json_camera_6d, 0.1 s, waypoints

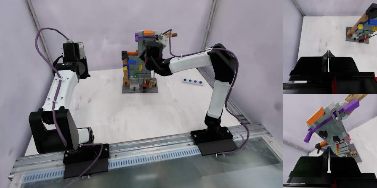R 23 -234 958, -2 -65 76, 84 41 37, 0. L -287 -99 854, -14 -21 97, 99 -11 12, 0. Camera 727, 0 -77 -63
{"right": {"position": [0.023, -0.234, 0.958], "rotation": [0.547, -0.645, -0.533, 0.837, 0.406, 0.368], "gripper": 0.000}, "left": {"position": [-0.287, -0.099, 0.854], "rotation": [-0.083, -0.972, -0.221, 0.987, -0.111, 0.118], "gripper": 0.000}}

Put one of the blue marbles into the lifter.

{"right": {"position": [0.019, -0.249, 0.974], "rotation": [0.552, -0.642, -0.532, 0.833, 0.408, 0.372], "gripper": 0.000}, "left": {"position": [-0.283, -0.101, 0.850], "rotation": [-0.068, -0.971, -0.229, 0.992, -0.090, 0.090], "gripper": 0.000}}
